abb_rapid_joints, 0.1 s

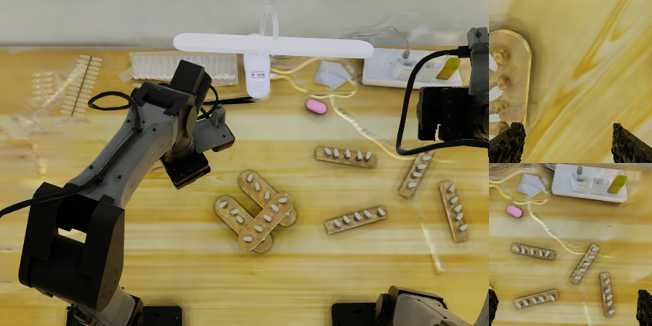R joints -13 77 96 -82 -5 -12, 278 -271 308, 46 0 -89, 1 -100 0, 94. L joints -20 100 68 -60 0 39, 277 130 61, -4 1 -100, -86 -51 3, 59. Camera 1 22 967, 30 0 -96, -1 -100 0
T_ROB_R: MoveAbsJ [-12.5,76.7,95.8,-82.2,-5.4,-11.7], vmax, fine, tool0;
T_ROB_R: g_MoveTo 94.0;
T_ROB_L: MoveAbsJ [-19.9,99.6,67.6,-59.8,0.1,39.0], vmax, fine, tool0;
T_ROB_L: g_MoveTo 59.4;

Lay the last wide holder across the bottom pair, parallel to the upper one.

T_ROB_L: MoveAbsJ [-15.1,101.5,69.9,-58.8,-0.2,51.5], vmax, fine, tool0;
T_ROB_L: g_MoveTo 62.6;
